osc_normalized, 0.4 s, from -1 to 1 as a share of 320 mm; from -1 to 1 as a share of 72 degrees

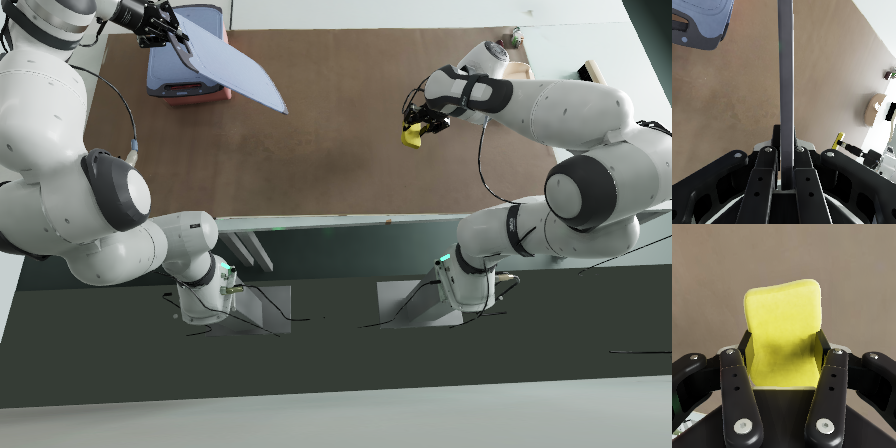R 374 -255 101, 5 37 -93, -16 -92 -37, 51. L 474 362 373, 25 -56 -79, 33 -72 61, 8. Camera -289 23 1041, 36 -2 -93, -4 -100 1

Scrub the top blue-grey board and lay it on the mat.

[0.000, 0.000, 0.001, 0.000, 0.000, -0.001, 0.74, -0.085, -0.195, 0.066, 0.252, 0.173, 0.207, 1.00]
